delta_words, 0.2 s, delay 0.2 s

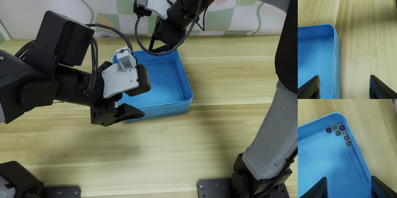R 27 425 443, -50 86 10, 20 1 98, 50. L -15 403 249, 74 64 20, 16 12 -98, 55. Camera 550, 2 84 53, 100 -3 0

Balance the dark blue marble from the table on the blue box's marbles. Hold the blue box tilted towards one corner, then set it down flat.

R right 0 open 1 L left 18 down 9 near 18 tipnear 4 ccw 2 tipleft 4 open 1
